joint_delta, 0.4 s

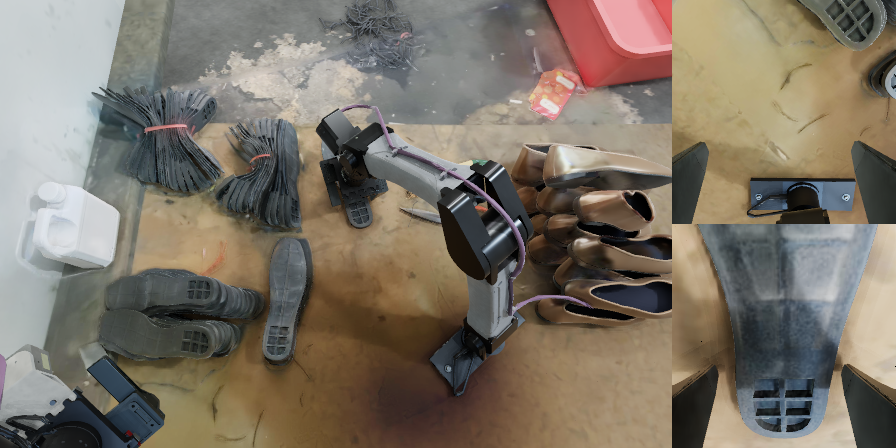R joints -1 118 86 -46 4 22, 399 -237 18, 19 -8 -98, -40 -92 -1, 76. L joints 11 86 111 -88 5 9, 276 274 297, 45 0 -89, 2 -100 0, 87. Camera 167 13 821, 25 -21 -95, -64 -77 0

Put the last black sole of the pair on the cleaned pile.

R501485457517499501501
